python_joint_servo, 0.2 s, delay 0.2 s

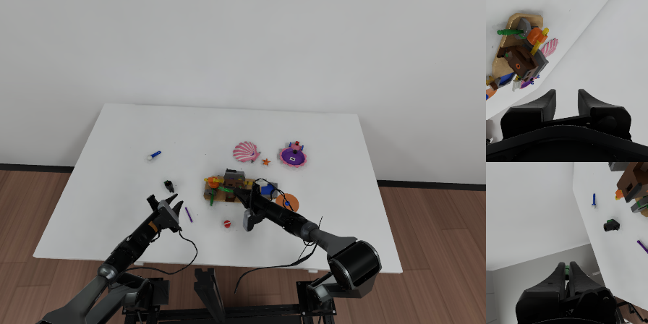R joints 31 82 -30 -35 -46 -52, 289 -21 230, 57 81 -15, -27 1 -96, 4. L joints -20 49 -14 36 -14 12, 259 186 219, 86 -41 -32, 51 55 67, 25. Camera -156 -22 1053, 57 -2 -82, 1 -100 3
right.servo_j([0.546, 1.439, -0.526, -0.610, -0.801, -0.900])
right.gripper.move(0.004)
left.servo_j([-0.354, 0.849, -0.245, 0.629, -0.251, 0.206])
left.gripper.move(0.025)

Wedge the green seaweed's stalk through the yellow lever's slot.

right.servo_j([0.456, 1.457, -0.601, -0.895, -0.796, -0.738])
right.gripper.move(0.000)
left.servo_j([-0.490, 0.867, -0.332, 0.337, -0.098, 0.027])
